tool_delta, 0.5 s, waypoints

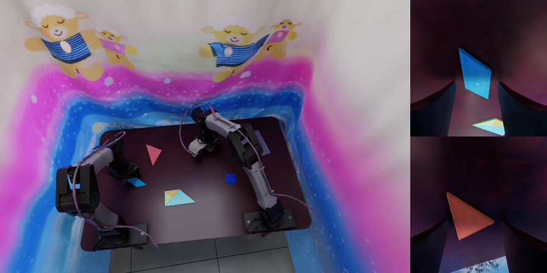R 18 987 586, 0 100 0, -76 0 65, 65. L -360 977 372, 1 100 0, 55 0 84, 51. Camera 1000, -2 85 53, 100 2 0

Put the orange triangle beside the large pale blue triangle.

R501501500500501499488 L500500500500500500499
